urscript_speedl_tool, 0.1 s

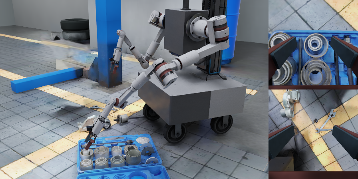R -174 620 2086, -26 96 -10, -32 1 95, 78. L -282 856 1391, -51 86 -9, -18 0 98, 72. Camera 980, 0 34 94, 100 0 0

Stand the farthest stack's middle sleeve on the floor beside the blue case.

speedl(in_tool([0.000, 0.000, 0.000, 0.00, 0.00, 0.00]), a=5) # right
rq_move(0) # right
speedl(in_tool([-0.013, -0.004, 0.035, -0.01, 0.02, -0.04]), a=5) # left
rq_move(78) # left
